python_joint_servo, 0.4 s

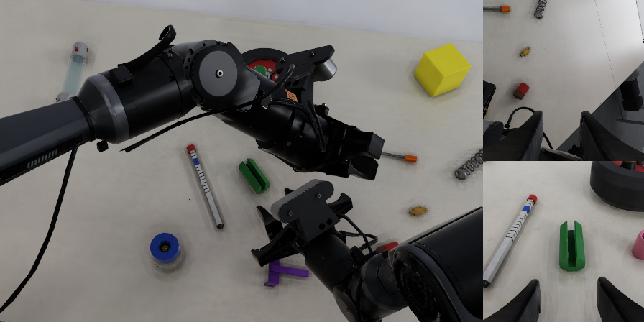R joints 36 116 -25 -7 -57 1, 317 -74 38, 66 57 -50, 65 -76 0, 45. L joints -44 112 -96 -42 44 -5, 291 -153 234, 7 -74 -66, -35 -64 68, 29. Camera 10 -61 722, 48 7 -87, 14 -99 0
right.servo_j([0.622, 2.025, -0.437, -0.120, -1.000, 0.013])
right.gripper.move(0.045)
left.servo_j([-0.767, 1.961, -1.671, -0.728, 0.771, -0.080])
left.gripper.move(0.029)

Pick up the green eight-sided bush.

right.servo_j([0.626, 2.073, -0.501, -0.111, -0.977, 0.021])
right.gripper.move(0.047)
left.gripper.move(0.028)
